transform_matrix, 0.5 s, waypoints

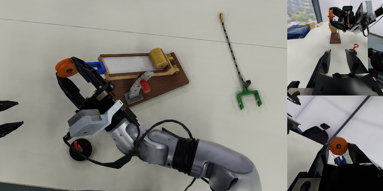R 280 139 175, 58 73 38, 38 -64 67, 44. L 203 241 117, 47 -85 -23, -87 -49 1, 36. Camera 59 -22 681, 35 4 -94, 12 -99 0
right matrix: -0.726 0.376 0.576 0.280 0.241 -0.645 0.725 0.139 0.644 0.666 0.377 0.175; gripper: 0.044
left matrix: 0.119 -0.872 0.475 0.203 -0.200 -0.489 -0.849 0.241 0.973 0.006 -0.232 0.117; gripper: 0.036

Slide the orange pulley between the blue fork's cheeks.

right matrix: -0.718 0.393 0.574 0.279 0.213 -0.661 0.720 0.132 0.662 0.639 0.391 0.169; gripper: 0.033
left matrix: 0.117 -0.872 0.474 0.203 -0.200 -0.489 -0.849 0.241 0.973 0.004 -0.232 0.117
